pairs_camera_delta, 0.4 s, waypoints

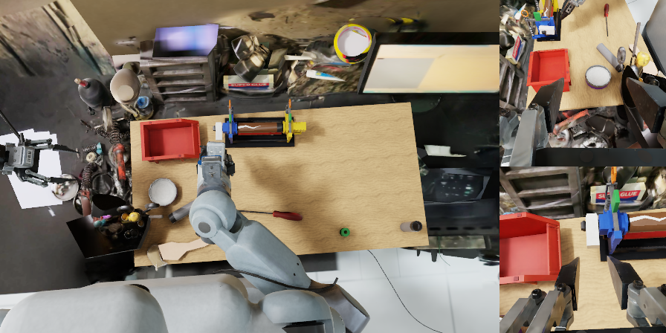R -85 -44 1206, -3 -48 88, 100 -2 2, 30. L -406 -1 1067, 82 11 56, -3 99 -16, 62. Camera 1460, 0 -16 -99

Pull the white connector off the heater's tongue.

R: position x=+2 y=-7 z=+9 rotation rx=+0.2 ry=+0.8 rz=+0.0 grip=-1 | L: position x=+2 y=+0 z=-2 rotation rx=+0.1 ry=+0.4 rz=+2.6 grip=-3
